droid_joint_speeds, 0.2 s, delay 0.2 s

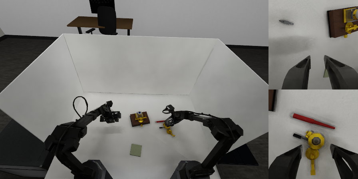R joints 4 10 40 11 24 -29, 359 -248 74, 25 12 -96, 41 -91 0, 62. L joints -8 1 38 -28 41 10, 332 178 144, 18 -34 -92, 0 -94 35, 27. Camera -114 69 943, 70 -3 -72, -1 -100 3

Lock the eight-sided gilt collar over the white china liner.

[0.01, 0.00, 0.00, -0.01, 0.00, 0.02, 0.09, 0.00, 0.00, 0.00, 0.00, 0.00, 0.00, 0.62]
